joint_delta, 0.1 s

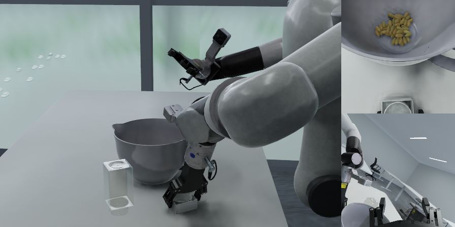R joints -16 60 1 -88 68 -58 70, 348 -264 289, 29 90 32, 71 -43 56, 68. L joints -74 42 109 -114 -88 41 23, 324 46 24, 21 -36 -91, -86 -51 0, 68. Camera 288 1036 568, 7 -95 -32, -100 -7 0

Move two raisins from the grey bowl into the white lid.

R500500500500500500500501 L476528488464478521507501
